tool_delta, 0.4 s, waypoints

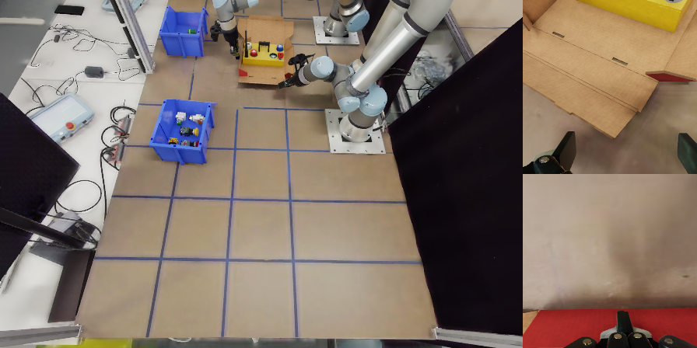R -93 972 1197, 20 98 -1, 5 0 100, 0. L 160 965 998, -34 80 49, 88 9 47, 88. Camera 1020, 3 89 46, 100 -3 0

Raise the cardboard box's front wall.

R500500500500500500501 L486505524495497498500
